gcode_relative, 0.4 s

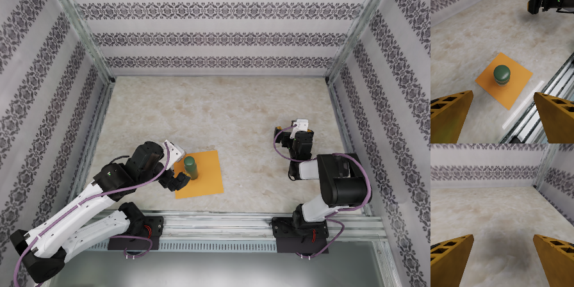R 380 -311 79, 92 -10 -37, -10 -99 1, 93. L 165 139 185, 48 -48 -74, -71 -70 0, 92. Camera -156 0 931, 48 1 -88, 1 -100 -1

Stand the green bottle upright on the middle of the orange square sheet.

T2 G91 G1 X0.2 Y0.2 Z-0.6 A0.0 B0.0 C0.0 S92.7
